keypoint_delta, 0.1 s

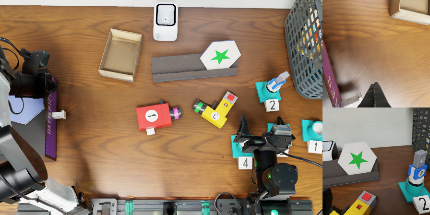R 290 718 216, 4 8 100, 100 4 -4, 98. L -309 757 325, 38 87 32, 92 -35 -15, 0. Camera 900, 2 94 33, 100 -2 0

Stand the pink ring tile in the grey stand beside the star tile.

R500500500 L477491489481511496479508493
